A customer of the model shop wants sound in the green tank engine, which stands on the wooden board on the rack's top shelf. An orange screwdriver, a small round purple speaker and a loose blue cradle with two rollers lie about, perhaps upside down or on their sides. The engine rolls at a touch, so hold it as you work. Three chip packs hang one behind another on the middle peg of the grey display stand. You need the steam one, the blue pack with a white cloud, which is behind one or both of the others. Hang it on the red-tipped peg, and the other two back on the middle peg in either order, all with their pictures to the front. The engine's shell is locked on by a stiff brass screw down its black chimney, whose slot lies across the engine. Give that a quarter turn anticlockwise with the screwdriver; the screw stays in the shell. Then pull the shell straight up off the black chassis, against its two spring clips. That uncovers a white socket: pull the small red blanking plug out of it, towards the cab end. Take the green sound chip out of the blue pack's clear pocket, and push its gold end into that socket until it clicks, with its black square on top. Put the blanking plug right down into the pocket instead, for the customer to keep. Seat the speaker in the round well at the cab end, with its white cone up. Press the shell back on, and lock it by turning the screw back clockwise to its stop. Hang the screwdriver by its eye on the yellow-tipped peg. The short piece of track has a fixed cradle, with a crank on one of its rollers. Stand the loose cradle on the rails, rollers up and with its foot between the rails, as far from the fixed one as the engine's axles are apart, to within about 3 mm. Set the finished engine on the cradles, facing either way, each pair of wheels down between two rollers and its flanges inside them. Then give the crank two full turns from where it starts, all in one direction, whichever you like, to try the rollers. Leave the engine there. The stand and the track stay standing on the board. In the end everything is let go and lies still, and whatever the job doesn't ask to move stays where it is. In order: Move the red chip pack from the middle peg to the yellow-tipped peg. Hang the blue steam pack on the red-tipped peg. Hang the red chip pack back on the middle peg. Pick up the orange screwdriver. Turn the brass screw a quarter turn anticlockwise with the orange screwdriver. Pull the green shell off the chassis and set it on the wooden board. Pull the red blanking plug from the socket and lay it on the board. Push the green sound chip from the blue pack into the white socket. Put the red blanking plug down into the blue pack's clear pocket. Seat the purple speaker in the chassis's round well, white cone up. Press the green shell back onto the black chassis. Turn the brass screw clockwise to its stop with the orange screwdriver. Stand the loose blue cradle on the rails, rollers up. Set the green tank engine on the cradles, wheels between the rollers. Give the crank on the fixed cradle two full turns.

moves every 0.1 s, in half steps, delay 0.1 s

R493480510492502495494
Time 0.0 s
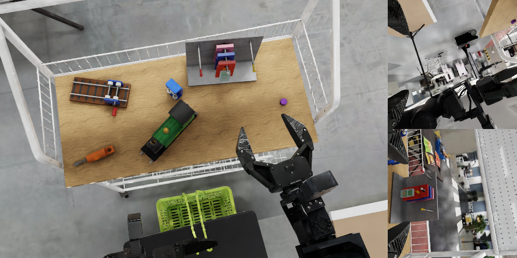C576 R536687309465510593593513534094e580670166 L525711236597511522518407467095e456680148

R487460519484506493494
R474432532481508491484e515558577
R469436540473508488486e484596639
R463444544473506484479
R467458548471510484485e404596750
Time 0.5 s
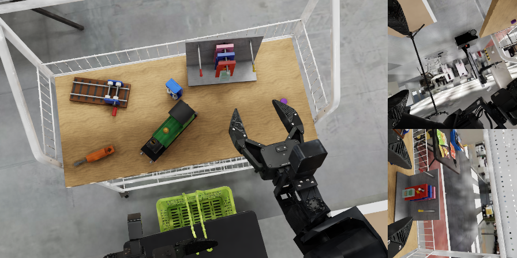C576 R532681315472532591596511525079e579680182 L525711236597511522518407467094e456680148

R462474549467510482480e415560773
R466494556464510475486e425524771
R468512558464508471486e541492745
R470516560466506472492e694420766
R486536553464508471495e770320794
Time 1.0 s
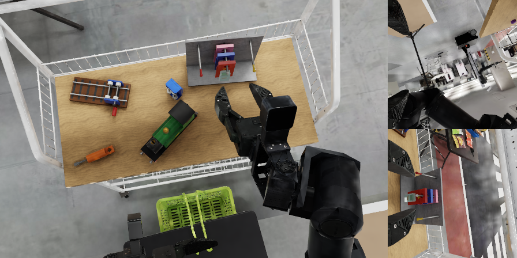C576 R521679323479549584598511518056e574688219 L525711236597511522518407467094e456680148

R524570532460514469500e711312727
R558590528466520470500e627356637
R558568534481518479500e554422562
R517532521494504494500
R497514512
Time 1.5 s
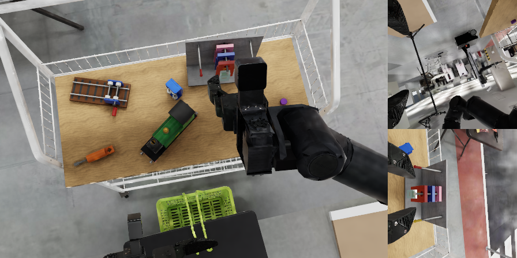C576 R521688330490566575599501512053e605665255 L525711236597511522518407467094e456680148

R501512512
R499512512498502498500
R499512510e499488514
R497510510e505486514
R501508508
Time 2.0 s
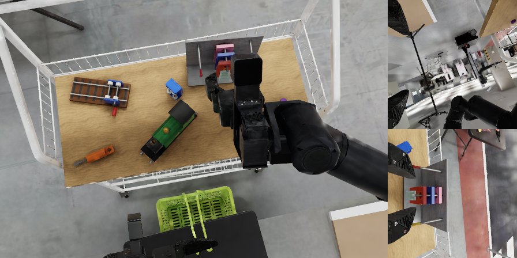C576 R521691333491566574599500512053e604664257 L525711236597511522518407467094e456680148

R502504504
R502500504
hold
hold
hold
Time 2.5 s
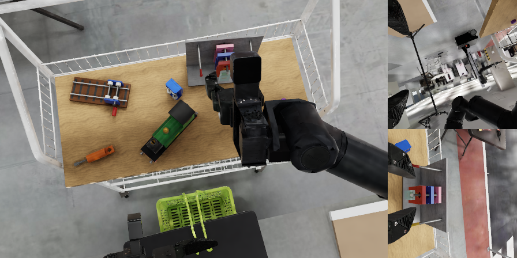C576 R521692334491567574599500512053e605663258 L525711236597511522518407467094e456680148

hold
L487498517508498505500
L472494534515498509500
L458492549523496514500
L452490555527496516500e447508518
L461492545521496514500e443506516
L459492545521498514500
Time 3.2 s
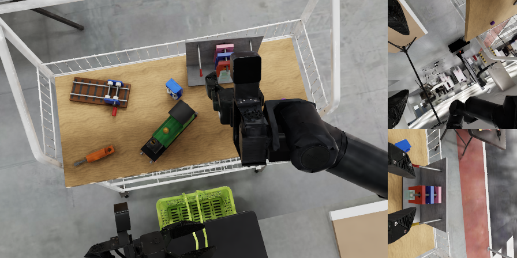C576 R521692334491567574599500511053e605663258 L517710246595516527527416454094e450682151

L456488551525498516500
L458490549523496514500
L461490547523496514500
L456492551525496516500e457500519
L461492545521496514500e457500519
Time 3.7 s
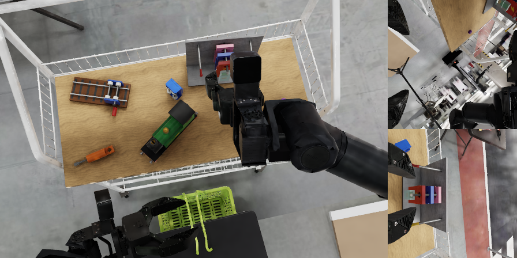C576 R521692334491567574599500511053e605663258 L505707260591521535540434437094e440683156

L459494545521496514500
L456492553523496516500
L459494547521498514500
L461492545521498514500
L454494551523496516500
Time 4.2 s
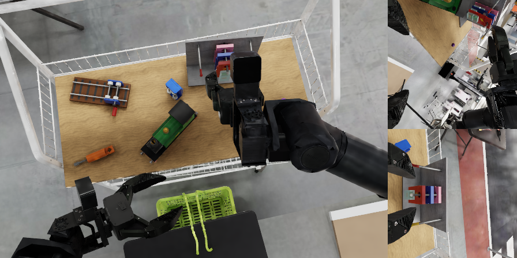C576 R521692334491567574599500511053e605663258 L496705270588524542548450428094e433683160

L459492547521496514500
L459494545521496514500
L456492551525496514500
L461494545521496514500
L461496543517496513500
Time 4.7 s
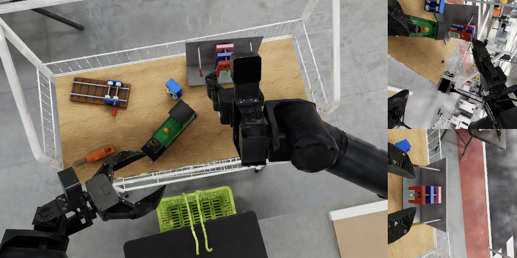C576 R521692334491567574599500511053e605663258 L486703283583525550556473422094e429684165

L463494544519498511500
L465494540517498511500
L472498530513498509500
L478496525512498507500
L483500519508498507500
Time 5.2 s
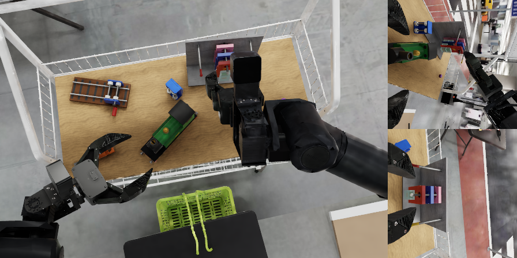C576 R521692334491567574599500511053e605663258 L478701292579525556559490420094e427684170

L485498515506498504500
L487498513506498504500
L487500513506498504500
L487500513506498504500
L487500513506498504500
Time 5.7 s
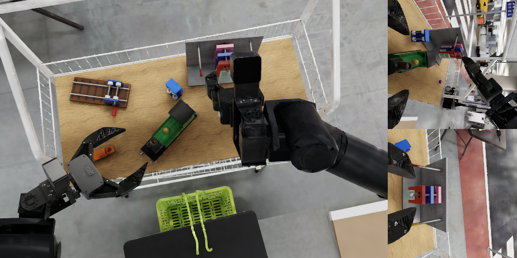C576 R521692334491567574599500511053e605663258 L475701295578525558561497420094e426684171

L489498511
L493500508
L496500504
hold
hold
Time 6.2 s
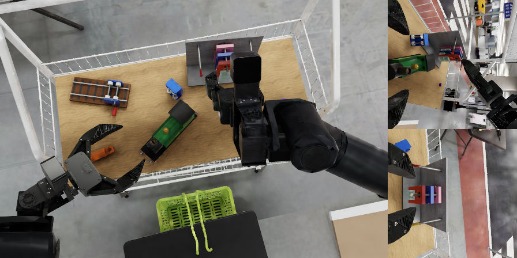C576 R521692334491567574599500511053e605663258 L474700297577524559561499421094e426684172

R501510514
R502518526
R504518526
R501516520
R497514514
R495514510
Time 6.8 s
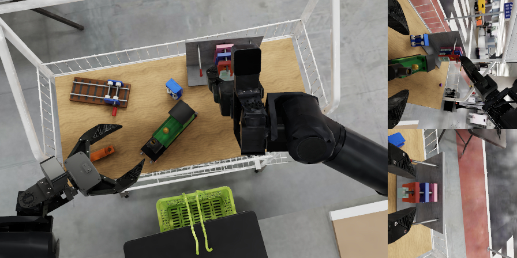C576 R521696339492566574599500511053e604663258 L473700297577524559561499421094e426684172

R495512510
R497510510e499492510
R497510510e501490510
R499510510
R500508506
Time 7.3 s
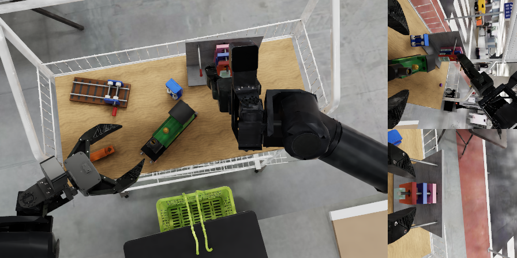C576 R521699342491567574599500512053e604662260 L473700297577525559561499421094e426684172

R500502502500500500460
R498500500500500500460
R498500500500500500460
R498500500500500500461
R498500500500500500461
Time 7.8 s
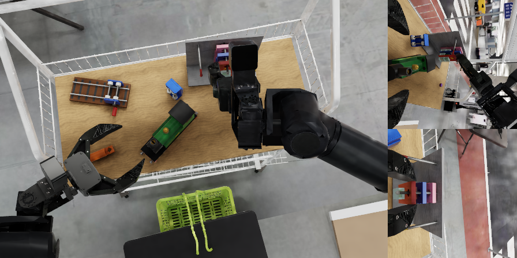C576 R521699342491567574599500511040e604662260 L473700297577525559561499421094e426684172

R498500498500500500461
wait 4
R501498488
R504496478
R504498474
R506498478
R505498488
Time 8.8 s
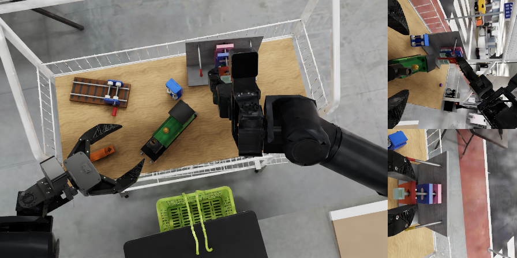C576 R521699338491567574599500512040e605663258 L473700297577525559561499421094e426684172

R503500488
R505500486
R505502486
R505502486
R505500486
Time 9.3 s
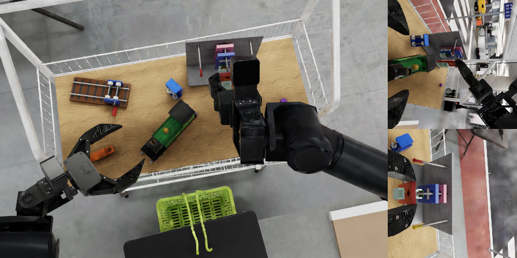C576 R521699335491567574599500512040e606663257 L473700297577525559561499421094e426684172

R503498486
R502498494e506490504
Re506490506
hold
hold
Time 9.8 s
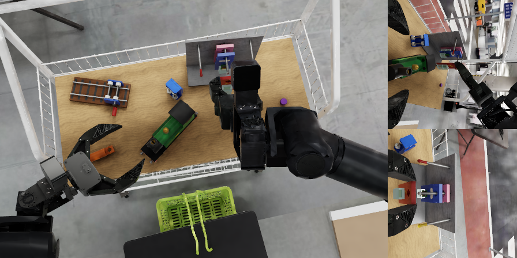C576 R522699333492567574599500511040e608662256 L473700297577525559561499421094e426684172

hold
R518498495
R533496492
R542498497500502500490
R540498503
R536498505
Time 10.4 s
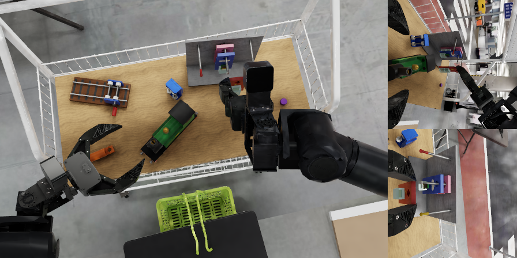C576 R528698332492567574599500511040e613658254 L473700297577525559561499421094e426684172

R528498504500500502490
R522500504
R520500503
R516500501
R516500501
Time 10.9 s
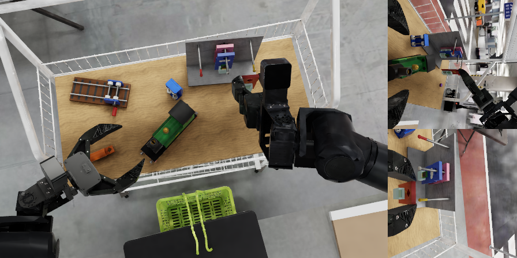C576 R534698333491567574599501511040e619653251 L473700297577525559561499421094e426684172

R516500503
R516500503
R510500503
R504500500
hold
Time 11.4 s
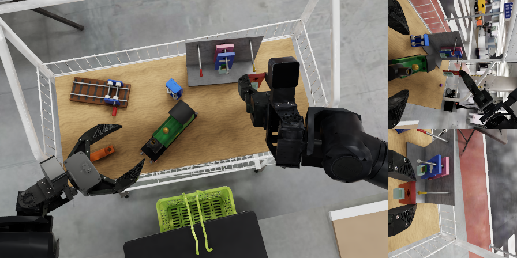C576 R537698334491567574599501511040e621650250 L473700297577525559561499421094e426684172

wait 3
R500500506498500502490
R499502514
R500500524
R496500524
R496500524
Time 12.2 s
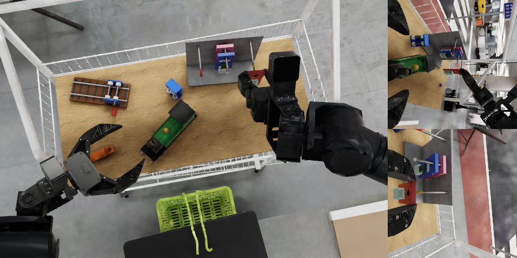C576 R537698337491567574599502511040e620651251 L473700297577525559561499421094e426684172

R498502522
R499502516
R497502514
R497504514
R497504516
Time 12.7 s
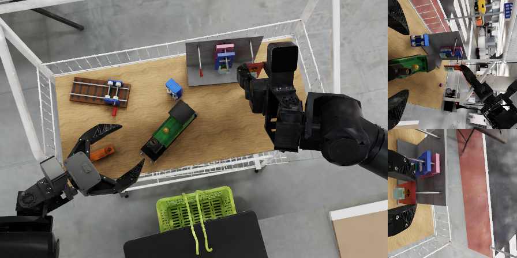C576 R537698341491567573599502511040e618652253 L473700297577525559561499421094e426684172

R497504516
R497502512
R500502506
hold
hold
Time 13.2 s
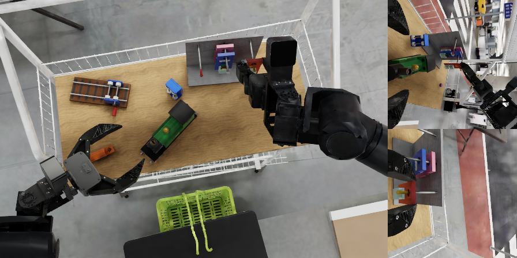C576 R537699343491567573599502511040e617652254 L473700297577525559561499421094e426684172

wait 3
R500500500500500500514
R500500500500500500513
R500500500500500500511
R500500500500500500506
hold
hold
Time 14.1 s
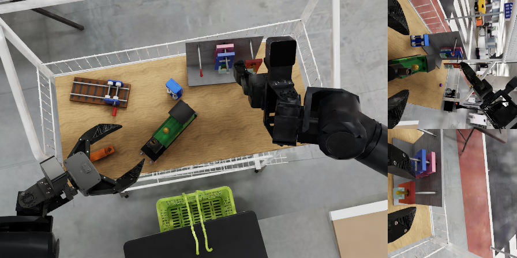C576 R536699344491567573599502511051e617652254 L473700297577525559561499421094e426684172

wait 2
R501482486
R504464470
R480464469
R458478473
R450488476500496500500
